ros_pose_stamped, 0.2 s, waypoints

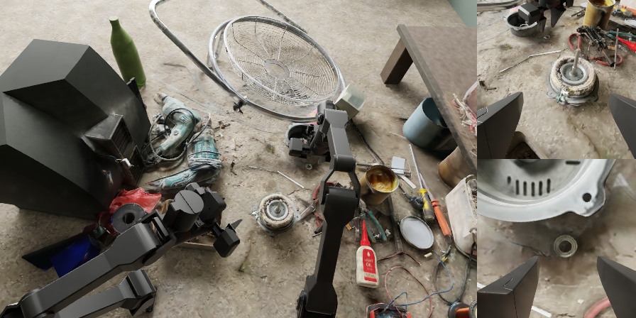R 480 -262 47, 7 0 -100, -8 -100 -1, 47. L 195 8 217, 56 -64 -53, -75 -66 1, 71. Camera -85 -18 898, 54 2 -84, 7 -100 3
right_pose: {position: {x: 0.4798, y: -0.2621, z: 0.0472}, orientation: {x: -0.999, y: 0.039, z: -0.035, w: 0.004}}
right_gripper: {position: 0.0471}
left_pose: {position: {x: 0.1950, y: 0.0080, z: 0.2172}, orientation: {x: 0.798, y: -0.358, z: 0.440, w: 0.204}}
left_gripper: {position: 0.0708}

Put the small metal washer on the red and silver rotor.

right_pose: {position: {x: 0.4812, y: -0.2620, z: 0.0365}, orientation: {x: -0.999, y: 0.040, z: -0.034, w: 0.004}}
right_gripper: {position: 0.0439}
left_pose: {position: {x: 0.1951, y: 0.0080, z: 0.2172}, orientation: {x: 0.798, y: -0.358, z: 0.440, w: 0.203}}
left_gripper: {position: 0.0705}
